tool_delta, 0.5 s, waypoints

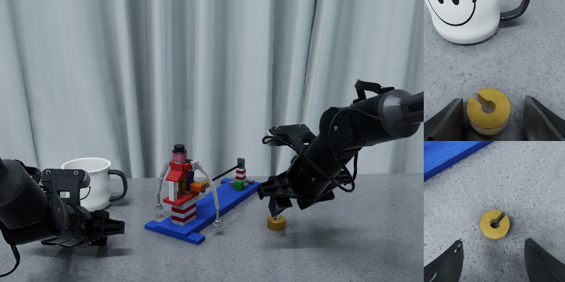R 131 311 718, -25 77 59, 93 1 38, 51. L -218 355 711, 3 51 86, 100 0 -3, 51. Camera 369, 0 27 96, 100 0 0

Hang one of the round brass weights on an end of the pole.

R500500500500500500501 L505496501501502499501
